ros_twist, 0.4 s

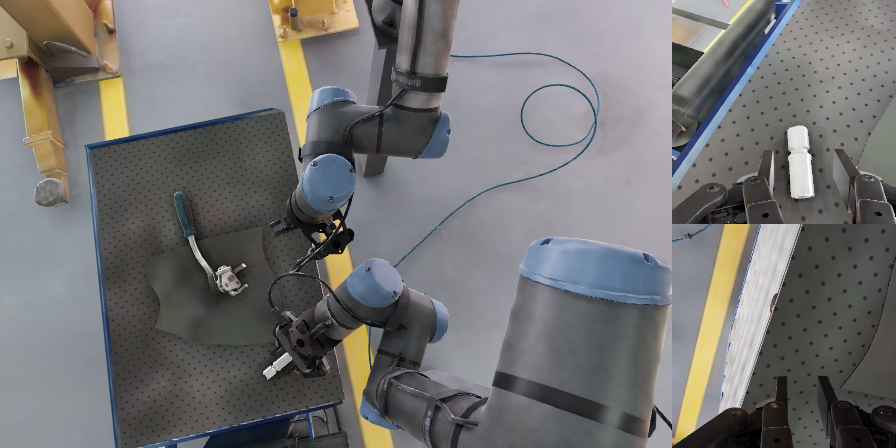R 347 -22 70, 23 -8 -97, 92 35 19, 22. L 424 241 63, 63 30 -72, 42 -91 0, 42. Camera 314 215 995, -5 -23 -97, -98 21 0

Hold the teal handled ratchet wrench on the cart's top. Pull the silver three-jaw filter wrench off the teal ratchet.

right_twist: {linear: {x: 0.177, y: -0.019, z: 0.106}, angular: {x: 0.18, y: 0.56, z: 0.12}}
right_gripper: {position: 0.023}
left_twist: {linear: {x: 0.000, y: 0.000, z: 0.000}, angular: {x: 0.00, y: 0.00, z: 0.00}}
left_gripper: {position: 0.042}
